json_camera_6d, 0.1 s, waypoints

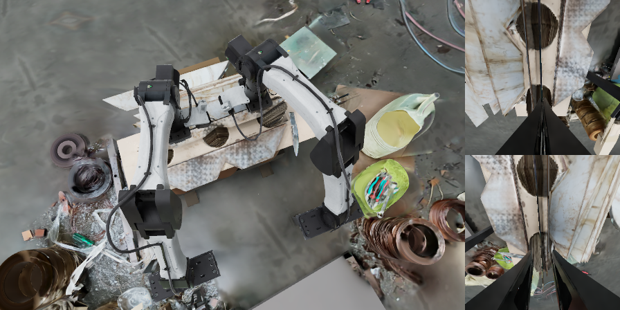R 61 -152 808, -1 23 97, -35 -91 21, 31. L -160 -61 799, -1 28 96, 37 89 -26, 2. Camera 892, 0 -26 -96
{"right": {"position": [0.061, -0.152, 0.808], "rotation": [-0.938, 0.333, -0.091, -0.345, -0.915, 0.209], "gripper": 0.031}, "left": {"position": [-0.160, -0.061, 0.799], "rotation": [0.927, -0.356, 0.115, 0.374, 0.890, -0.259], "gripper": 0.002}}

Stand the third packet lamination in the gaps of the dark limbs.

{"right": {"position": [0.065, -0.145, 0.822], "rotation": [-0.926, 0.365, -0.094, -0.377, -0.892, 0.250], "gripper": 0.030}, "left": {"position": [-0.160, -0.062, 0.797], "rotation": [0.929, -0.353, 0.110, 0.370, 0.889, -0.270], "gripper": 0.000}}
